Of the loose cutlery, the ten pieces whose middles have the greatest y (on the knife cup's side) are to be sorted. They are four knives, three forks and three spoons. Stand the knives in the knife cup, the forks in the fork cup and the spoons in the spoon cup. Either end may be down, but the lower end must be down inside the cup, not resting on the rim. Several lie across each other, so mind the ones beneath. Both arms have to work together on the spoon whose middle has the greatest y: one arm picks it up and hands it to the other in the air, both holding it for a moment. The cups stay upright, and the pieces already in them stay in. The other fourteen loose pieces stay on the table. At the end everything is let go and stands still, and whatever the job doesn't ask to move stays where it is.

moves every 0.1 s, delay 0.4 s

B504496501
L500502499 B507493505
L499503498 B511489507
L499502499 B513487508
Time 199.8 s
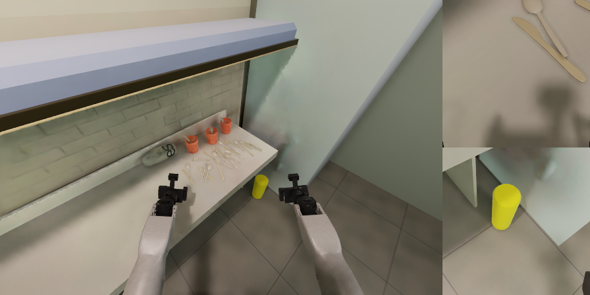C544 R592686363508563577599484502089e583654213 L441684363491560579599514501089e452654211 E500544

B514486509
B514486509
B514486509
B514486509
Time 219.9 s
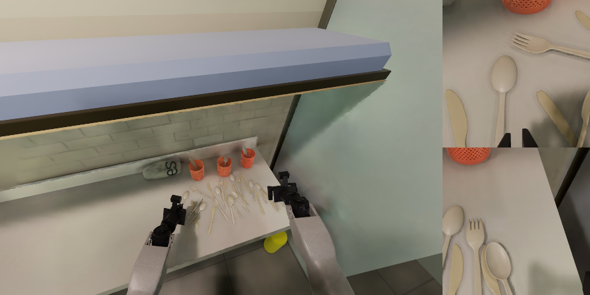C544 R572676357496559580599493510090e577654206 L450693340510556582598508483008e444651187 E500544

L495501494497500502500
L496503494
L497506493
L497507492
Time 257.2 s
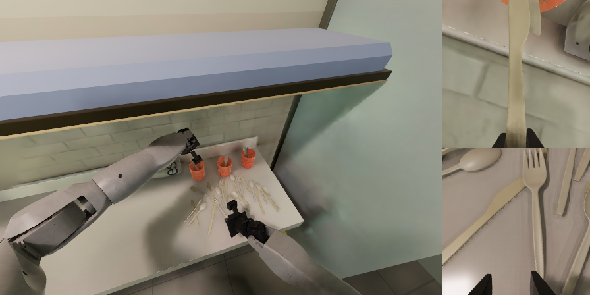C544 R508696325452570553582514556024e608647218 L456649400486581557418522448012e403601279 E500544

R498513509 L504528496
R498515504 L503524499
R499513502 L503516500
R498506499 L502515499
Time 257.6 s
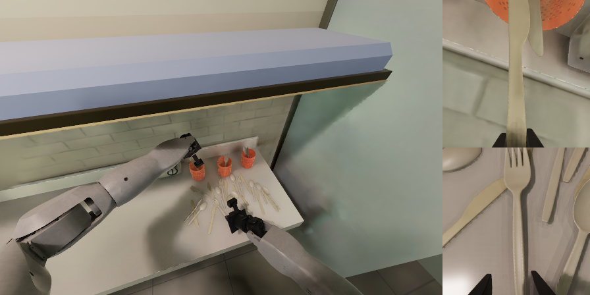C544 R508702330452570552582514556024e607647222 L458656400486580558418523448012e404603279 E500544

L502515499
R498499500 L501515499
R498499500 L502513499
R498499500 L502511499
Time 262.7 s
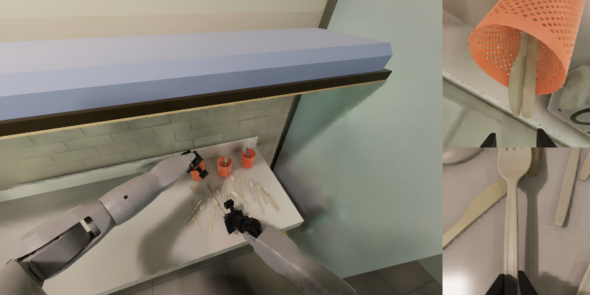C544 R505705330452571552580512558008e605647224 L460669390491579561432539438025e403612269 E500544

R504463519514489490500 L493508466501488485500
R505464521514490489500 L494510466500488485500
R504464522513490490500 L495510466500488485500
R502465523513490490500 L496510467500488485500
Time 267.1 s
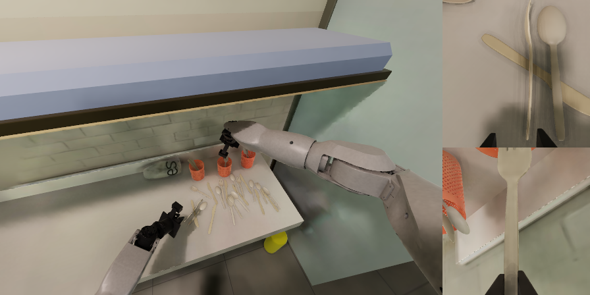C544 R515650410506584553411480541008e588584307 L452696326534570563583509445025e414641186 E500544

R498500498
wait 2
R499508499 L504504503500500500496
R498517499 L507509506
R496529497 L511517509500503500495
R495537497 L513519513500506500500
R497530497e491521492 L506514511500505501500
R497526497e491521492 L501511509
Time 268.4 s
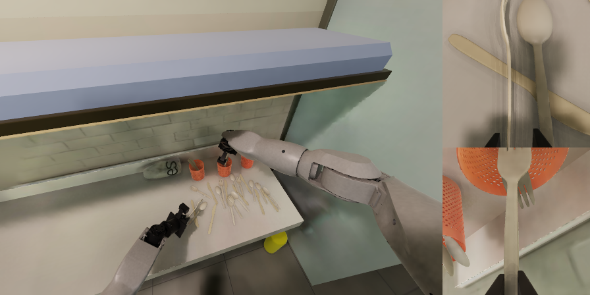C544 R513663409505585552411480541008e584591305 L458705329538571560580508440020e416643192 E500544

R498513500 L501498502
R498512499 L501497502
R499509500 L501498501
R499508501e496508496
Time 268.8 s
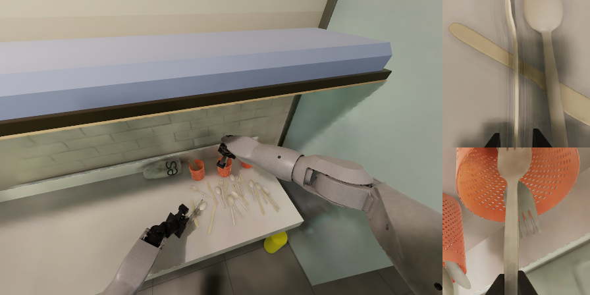C544 R512669408505585552411480542008e581595303 L456709329537571560580509441020e416643193 E500544

R500507501e496509496
R499510498
R498509499
R499506500501499500514
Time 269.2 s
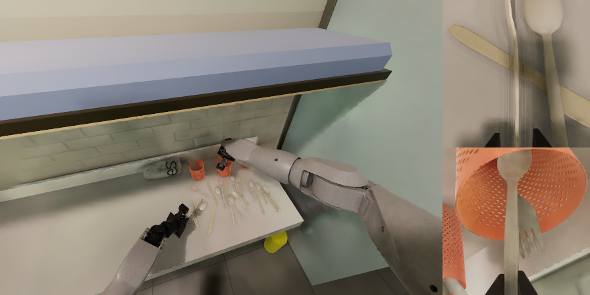C544 R512674408505585552411480541008e579597302 L456709330537571560580509440020e416643193 E500544

R499502501501499500513
R500500501501499500509
hold
hold
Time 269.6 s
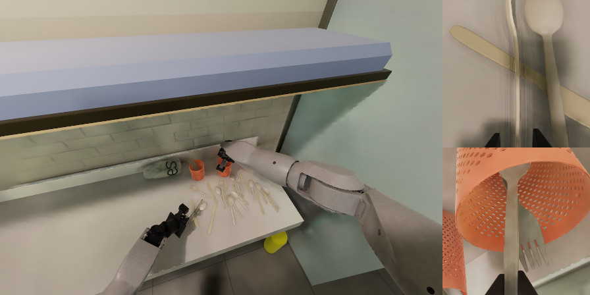C544 R512677408505585552412480542008e578599301 L456709330537571560580509440020e416643193 E500544

hold
hold
hold
L499502501
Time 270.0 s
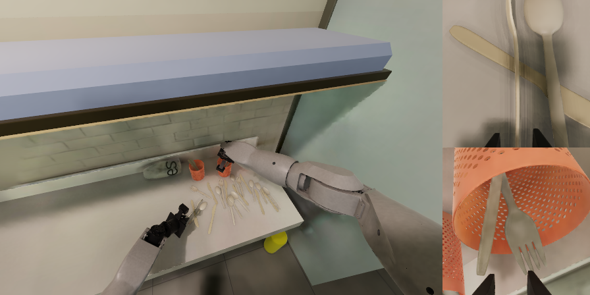C544 R511677408505585553411479541020e578600301 L456709330537571560580509440020e416643193 E500544

L498504501
L499505502
L499506501
L500506500
L500505500
L500504500
L499503501
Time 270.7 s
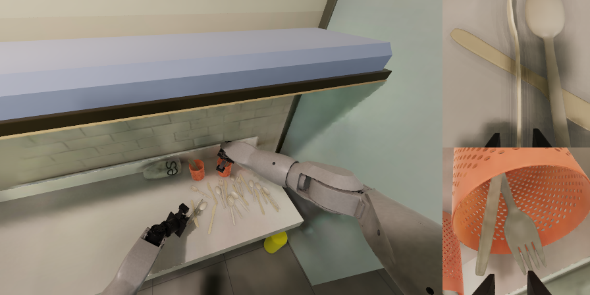C544 R511677408504585553411479541020e578600301 L456709330537570561580509440020e417643194 E500544

L499502501
L500501500
L500501500500500500480
L500501500500500500480
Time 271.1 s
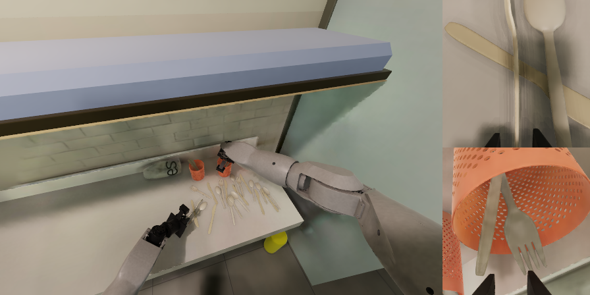C544 R511677408504585553411479541020e578600301 L456711330537570560580509440020e417644194 E500544

L501501499500501499493
hold
hold
hold
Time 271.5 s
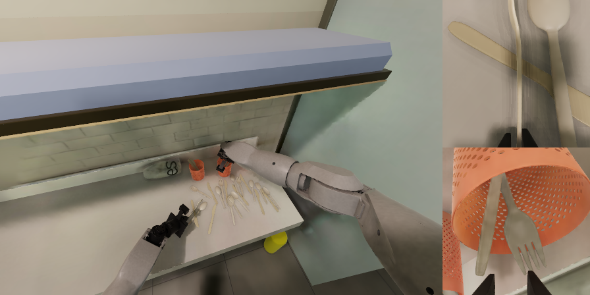C544 R511677408504585553411479541020e578600301 L456711331537570561580510441005e417644194 E500544

hold
hold
hold
hold
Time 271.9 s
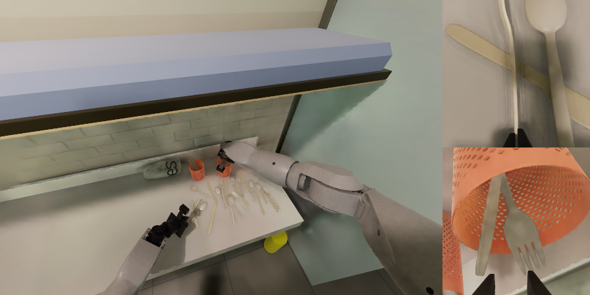C544 R511677408504585553411479541020e578600301 L456711331538570561579509440002e417644194 E500544

R501495495500503502500 L499491499499500500506
R503489491501505503500 L499480500
R508489487501508505500 L500468503502502502500
R514492486502510507500 L503461506505504504500
R516496485501510507500 L500462506505505505500
R519499481501512509500 L501464508508508508500
R519498479502514512500 L502465511511511511500
R522498478502515513500 L503464515512512512500
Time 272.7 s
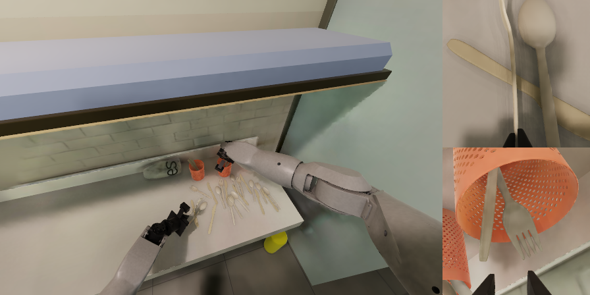C544 R511673405504583555415474546020e583600300 L458704331538570560578510438002e415643194 E500544

R525501478501515512500 L506464518511512512500
R525502478501514512500 L506462522512512513500
R523501478502514513500 L507463524512512513500
R523502478502514513500 L508465525512512513500
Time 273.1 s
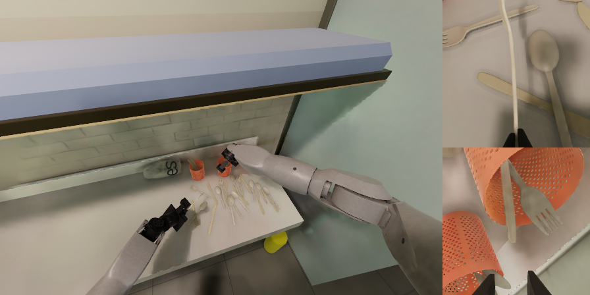C544 R517669399502582558429460558020e595603295 L458693333537569563569525432002e408639196 E500544

R524504478501514513500 L509466526512511513500
R524506477500514513500 L509467527511511514500
R524505477500514513500 L510468528511511514500
R524506477500514513500 L511468531511510514500
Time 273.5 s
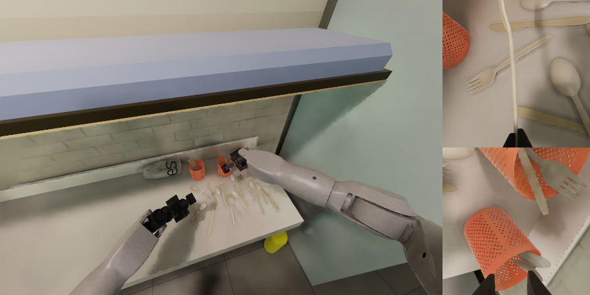C544 R526667392499579561451447569020e607609287 L461681340536566566550546427002e400635204 E500544

R523507477500513514500e516525462 L511469532510510514500
R523508477500513514500e513527459 L513471533509510515500
R523510475500514515500e511528456 L512471534509510515500
R523512471499514516505e510527454 L511472535509509516500
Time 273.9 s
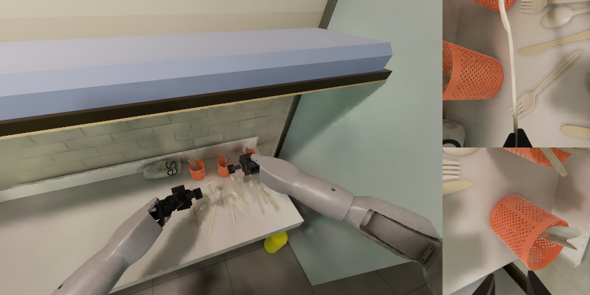C544 R534667385496577563476438575020e615615277 L465672349533564569528563428002e396631216 E500544

R525512471499514516505e508526453 L512473535508509516500
R526511472499515516500e506526451 L513474536507509516500
R525511473499515517500e502526450 L514475537507509516500
R524511472498515518500e498526449 L516476537506510516500
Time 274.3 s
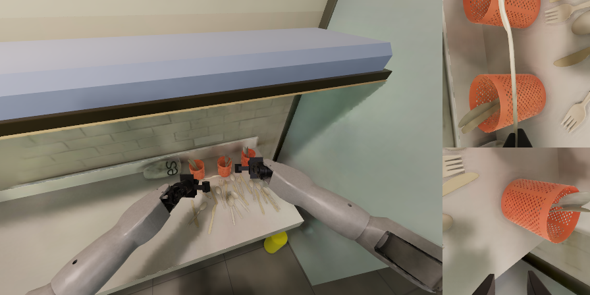C544 R542666379493575566501434575021e620623264 L472663359530564571502574433002e395628230 E500544

R524512471498515518500e494526447 L518478535504510516500
R523512472498515519500e490526447 L517479535504509516500
R519512472498515520500e484526447 L517479536504509516500
R518513472497515520500e480525448 L518482535502510516500
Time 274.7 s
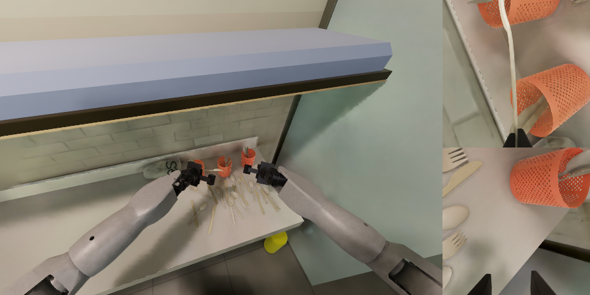C544 R552667373491573568526436572025e622631249 L476658371524565572475575440002e397624245 E500544

R517513473497515520500e477524450 L518483534501510516500
R515513476497514520500e473522454 L517483534500509516500
R511513478497513520500e471519459 L517484533499509516500
R507512480497511518500 L518486532498510515500
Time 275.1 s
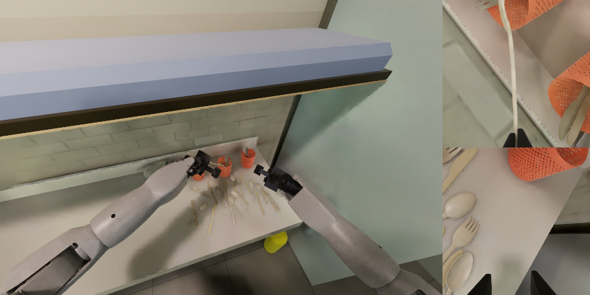C544 R559668368488571570548442566025e620637236 L481654382518568571452569445002e402620259 E500544

R505509483498510517500 L518487530497511515500
R505507486498510517500 L517488529496511515500
R506507489498510515500 L516489526497510513500
R501505492498506510500 L512490518498507508500
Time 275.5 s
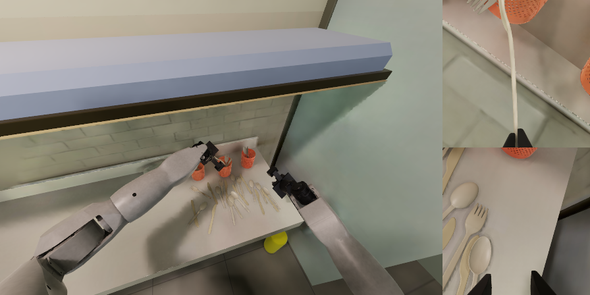C544 R569671360484569571575462554025e610646219 L486652394509574566428550453002e412614275 E500544

R499504493498505509500 L510492514498506507500
R502502495499506510500e477506491 L508495512497507507500
R505502495499506510500e477506491 L506497512496506508500
R498504494498504508500 L506494511498504505500
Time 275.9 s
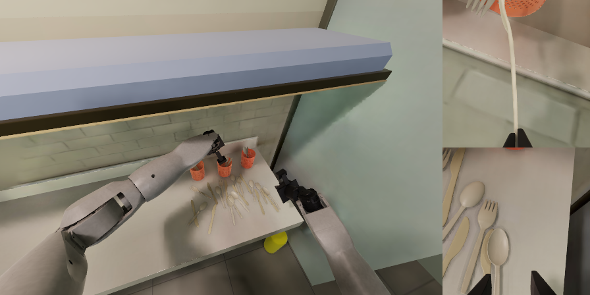C544 R572673356480567572587478544025e602650211 L491651403503579561414533460002e421608286 E500544

R495503495498502506500 L509492510499504503500
R499502496499502505500 L508495508498504503500
R503502496499503505500 L508496507498504503500
R503502496499503505500 L507497507498504503500
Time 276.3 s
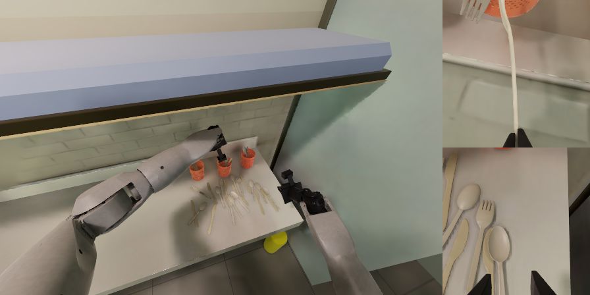C544 R574674355479565573593490536025e594652207 L493652408498583556408520467002e427604291 E500544

R500502496499502504500 L507496506499504502500
R499501497 L505495505
R499500498 L504495502
L502497501
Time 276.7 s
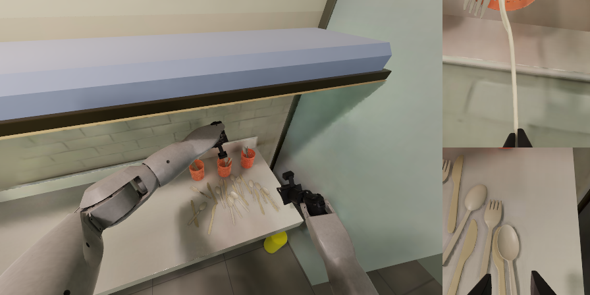C544 R574674353477565573594496534025e591652206 L494651411497585553406515471002e431602295 E500544

L502498500
L502497500
L503498500
L502498501
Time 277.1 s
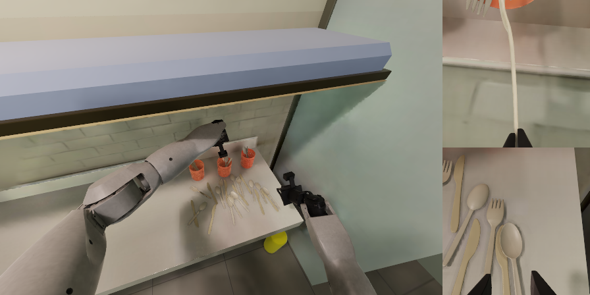C544 R574675353476565572595498533025e589653205 L495650412497585553405513473002e432600296 E500544

L501498501
L501498500
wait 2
L500508499
L500517498
L502530495
L502538493
L502534491
L502531492
L502526495
L502520496
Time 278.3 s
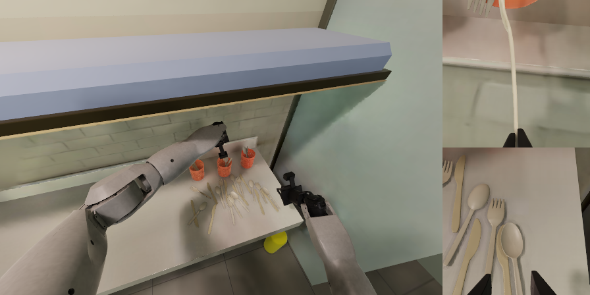C544 R574675353476565572595499532025e589653205 L496654413497584555405514474002e433602295 E500544

L502517496
L502517496
L501517496
L501516496
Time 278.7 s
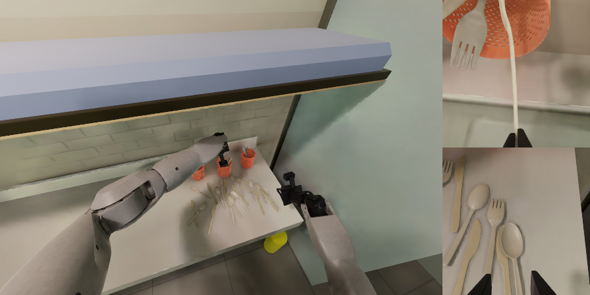C544 R574675353476565572595499532025e589653205 L497666410497585553404513474002e435606293 E500544

L501512497
L501511497
L502510497
L501511497
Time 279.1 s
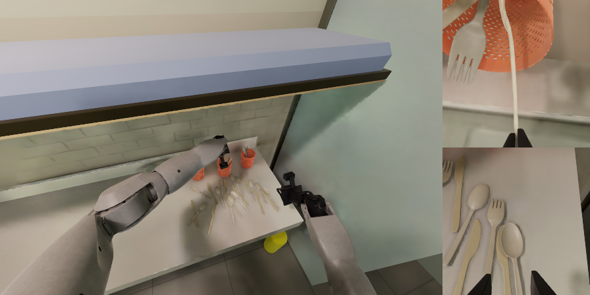C544 R574675353476565572595499532025e589653205 L497670410497584554404514474002e436607293 E500544

L501512496
L501509496
L501506497499499500514
L501504498500499500514
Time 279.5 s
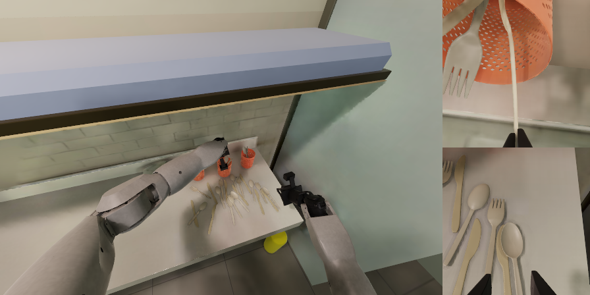C544 R574675353476565572595499532025e589653205 L497673410497584554405514474002e437608292 E500544

L501503499500500500510
L501503498
L500503498
L500503498
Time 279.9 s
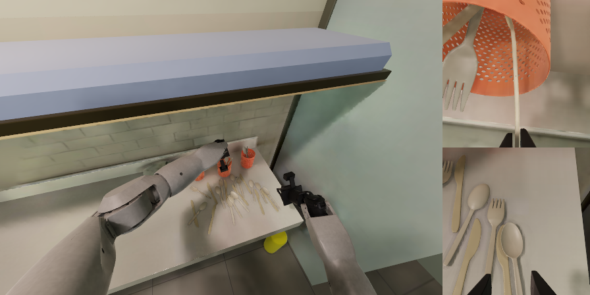C544 R574675353476565572595499532025e589653205 L497675409497584553405513473009e438609292 E500544

L500502499
hold
hold
hold
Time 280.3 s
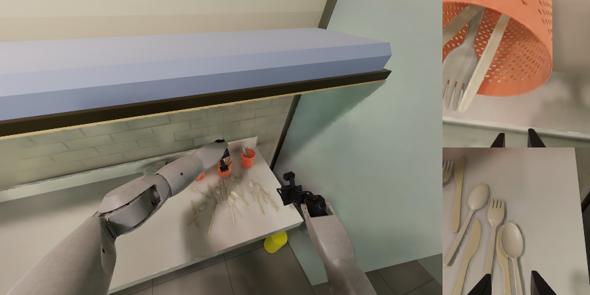C544 R574675353476565572595499532025e589653205 L497675409497584554405513473014e438609292 E500544

R493500499 L499495495500498498500
R486501498 L497490490501495497500
R477502497500499501500 L489489479502491494500
R470503495499499502500 L479489473502487491500
R480502497 L479496479501491494500
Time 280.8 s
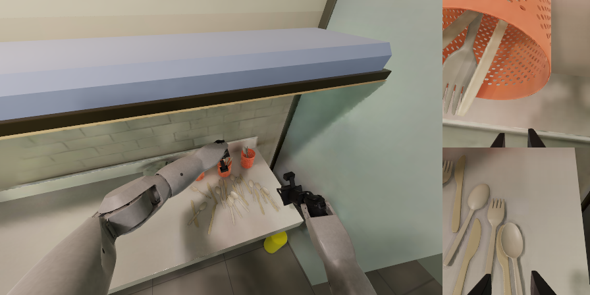C544 R574675353476565572595499532025e588653205 L497676409496584553405513473014e437609291 E500544

R482502498 L478501478500492494500
R480503498499500500500 L476496475501489492500
R481502497 L484497473501491492500
R478502497 L477500474501490494500
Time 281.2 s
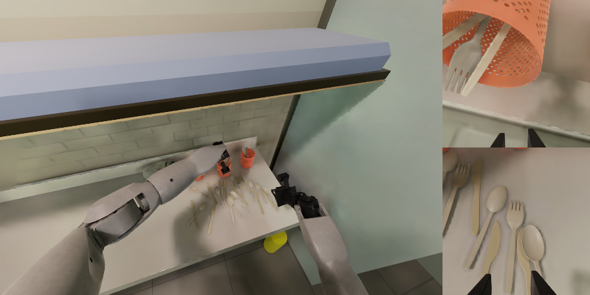C544 R565675351474565572594502533025e584653204 L495670401498583556410523462014e429612286 E500544

R477503497499500500500 L474499473501488492500
R479504497 L477500475501490493500
R479504497499499501500 L475502474501491493500
R479504497 L475499473501489491500
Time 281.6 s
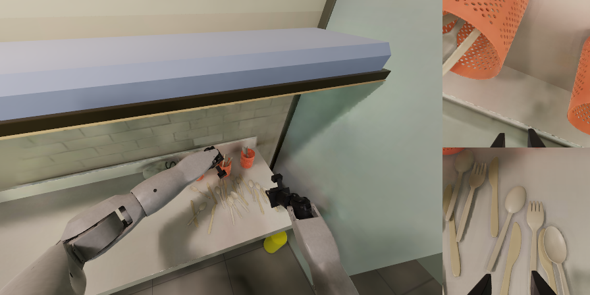C544 R558676350474565571594502533025e580654204 L488669392498582557418532452014e419615278 E500544

R482505497 L478502474500490492500
R479505497499500501500 L476503474501490493500
R478505497 L476500473502489492500
R480505497498500501500 L480502474501491493500
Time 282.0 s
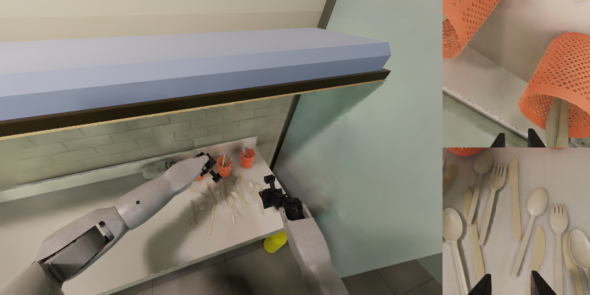C544 R550677349473566570594504533025e575654203 L479668383499581559431542441014e410618269 E500544

R477507496 L477504473500491492500
R477507497 L475501473501489490500
R482506498 L479502476500491493500
R478506496499499501500 L477505474500491493505
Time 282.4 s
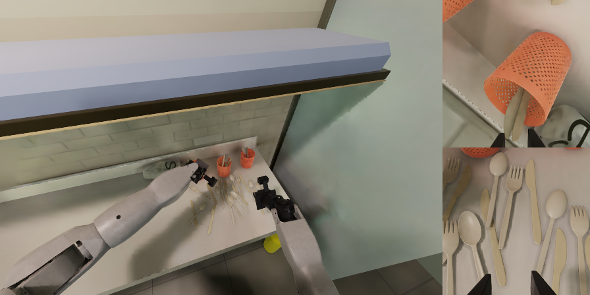C544 R542677348472566570594505533025e570654203 L471668374500580561445551433014e401620258 E500544

R478507497498500501500 L477502473501489490505
R484506498 L482503476500492492500
R480506498e496500501 L479507474499491493500
R479507497499499500500e498500501 L477504473501488490500
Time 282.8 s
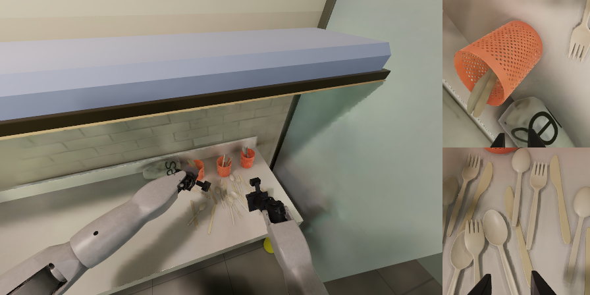C544 R534680346471567568594507534025e565654202 L463667365501579562461557428015e394620247 E500544

R484507498 L482504480500491493500
R486505499 L482508474499492492500
R483505500499500501500 L480505473500489489500
R478507499 L473504469501485486505
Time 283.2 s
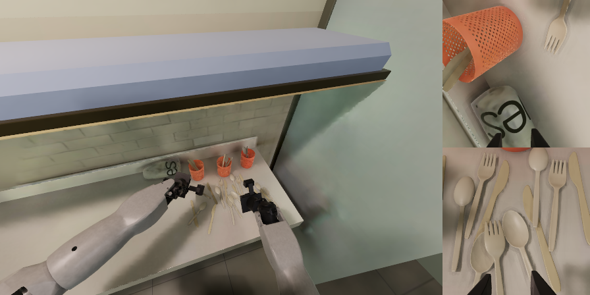C544 R527681346471567568594508532025e561654202 L456668358502578563476562425018e389619238 E500544

R475507499e498500504 L473508464500485486505e493502449
R479507499499500501500e502500505 L474510463499485485500e498505445
R483508500 L473508463500483483500e503507441
R491510502499500500500 L473508461500482481500e507509438
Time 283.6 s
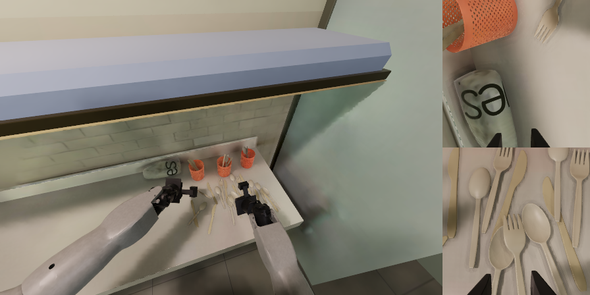C544 R520685344469569565594510533025e559654202 L449667350504575566499566425019e385619225 E500544

R487510501 L472510459500480479500e512511434
R488509501e504501506 L471510458500479477500e518513431
R488509501500500501500e508501507 L470511458500478476500e523514429
R492510502 L470511458500478475500e529516429
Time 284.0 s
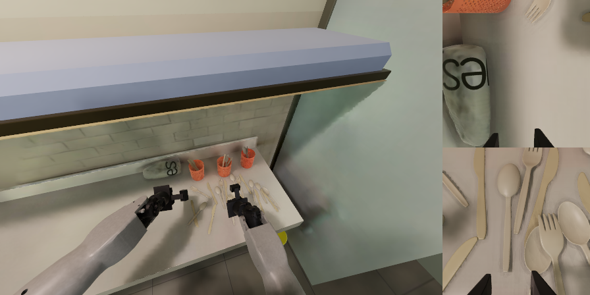C544 R511688342468570564593513534025e557654202 L441668342504574567518566427022e383620212 E500544

R502512504 L470511458499477475500e535517429
R502511503 L472511459499477475500e540518433
R500509502e512501506 L474512461499478475500e543518438
R500505503e514502507 L479512465499480476500e544517446
